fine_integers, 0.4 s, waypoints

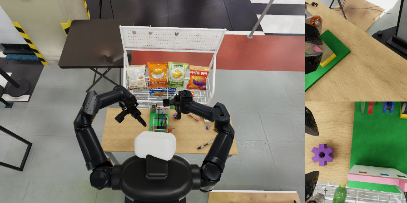R 523 -181 59, 1 2 -100, 100 5 1, 69. L 399 68 139, -27 -44 -86, 69 53 -49, 19. Camera -112 20 1347, 50 -1 -86, 0 -100 1
52272,-18119,5922,-21543,-22714,-330,6878,39901,6810,13886,-12469,-26952,8172,1939

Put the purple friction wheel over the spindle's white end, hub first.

52791,-18260,5729,-21731,-22846,-42,6792,39801,8047,13943,-8079,-27146,9370,3129
